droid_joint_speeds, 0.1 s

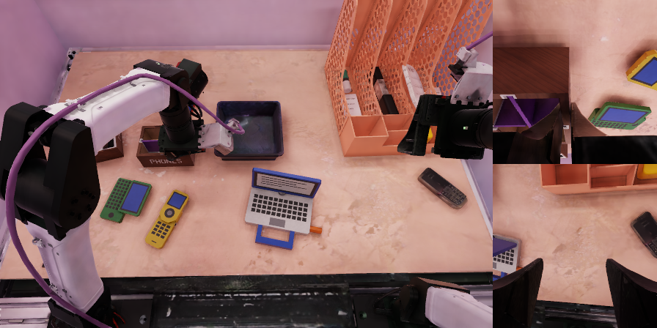R joints -10 67 67 -53 -12 -4, 281 -321 208, 60 10 -80, -1 -99 -13, 68. L joints -24 117 91 -64 2 67, 352 184 62, -2 -1 -100, -100 1 2, 8. Camera -24 18 701, 48 -1 -88, -1 -100 0

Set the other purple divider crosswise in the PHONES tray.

[0.00, 0.00, 0.00, 0.00, 0.00, 0.00, 0.23, 0.01, 0.00, 0.01, 0.00, 0.00, 0.01, 1.00]
